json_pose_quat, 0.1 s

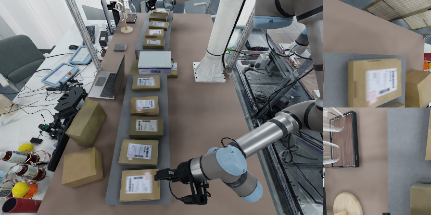R 598 -817 172, 49 -3 -87, -87 6 -49, 0. L 373 942 257, 63 5 -77, 77 7 63, 88. Camera 376 1055 918, 2 -58 -81, -100 -3 0
{"right": {"position": [0.598, -0.817, 0.172], "rotation": [0.176, -0.659, 0.708, -0.186], "gripper": 0.000}, "left": {"position": [0.373, 0.942, 0.257], "rotation": [0.228, 0.636, 0.695, 0.246], "gripper": 0.088}}

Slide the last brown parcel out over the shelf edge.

{"right": {"position": [0.603, -0.818, 0.149], "rotation": [0.176, -0.659, 0.707, -0.186]}}
